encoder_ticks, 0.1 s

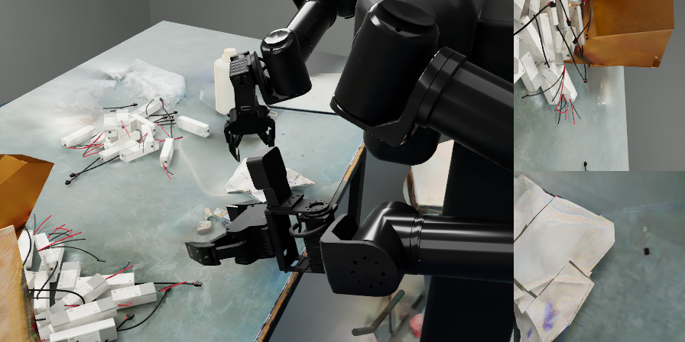R joints 108 -132 -72 -127 -163 -63 -78, 344 -206 98, -3 -18 -98, -93 -36 10, 61. L joints 73 11 8 -149 9 3 -3, 255 230 199, 95 -15 -28, -15 -99 -1, 107. Camera -115 939 753, 32 -81 -49, -93 -37 0
3280,543,1224,598,196,1335,1165,61,2879,2169,2135,356,2149,2079,2017,107

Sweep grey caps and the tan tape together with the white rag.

3285,558,1141,524,168,1281,1186,82,2879,2169,2135,356,2149,2079,2017,107
